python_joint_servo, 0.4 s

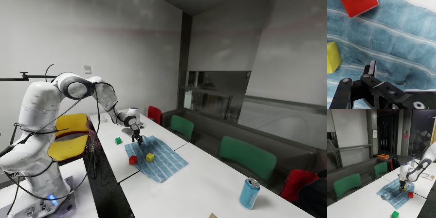R joints -15 21 21 -128 -15 148 9, 544 62 97, 0 -1 -100, -15 99 -1, 88. Camera 158 -706 708, 64 70 -31, 74 -67 3
arm.servo_j([-0.254, 0.373, 0.359, -2.231, -0.260, 2.578, 0.157])
arm.gripper.move(0.088)

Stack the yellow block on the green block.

arm.servo_j([-0.378, 0.359, 0.357, -2.210, -0.211, 2.540, -0.083])
